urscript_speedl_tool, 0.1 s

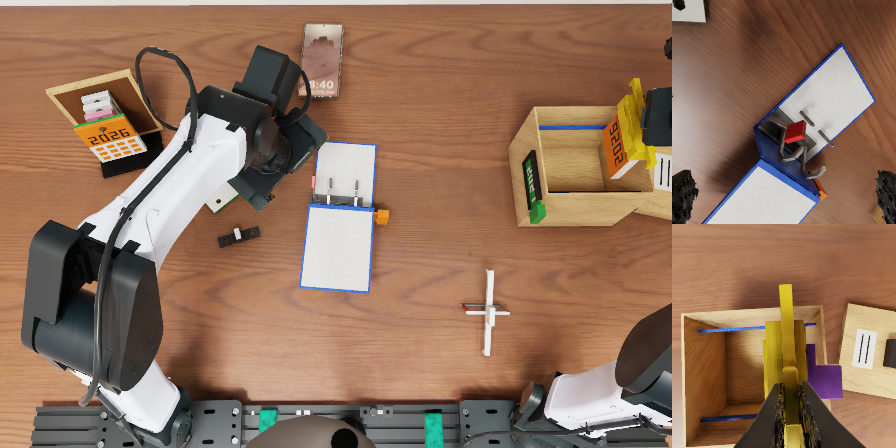R 416 648 383, 2 86 51, 100 -2 0, 8. L -67 749 355, 21 95 21, 68 -30 67, 92. Camera 883, 0 94 34, 100 0 0

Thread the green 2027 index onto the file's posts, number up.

speedl(in_tool([0.003, -0.010, 0.001, 0.00, 0.00, 0.00]), a=5) # right
rq_move(255) # right
speedl(in_tool([0.016, -0.068, 0.039, 0.27, 0.22, 0.04]), a=5) # left
rq_move(1) # left
